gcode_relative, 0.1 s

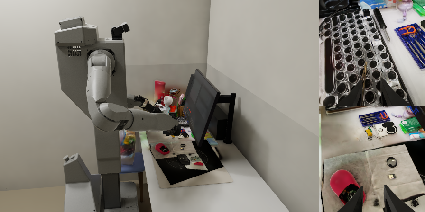R 406 -215 153, 20 76 -61, 97 -25 0, 26. L 410 239 75, 80 -20 -56, -25 -97 -2, 23. Camera 113 -1745 893, 13 93 -34, 99 -14 0

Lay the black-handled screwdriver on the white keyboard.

T1 G91 G1 X0.0 Y0.0 Z0.0 A0.0 B0.0 C0.0 S26.4
T2 G91 G1 X10.9 Y-8.2 Z-1.5 A1.3 B1.2 C2.8 S25.1
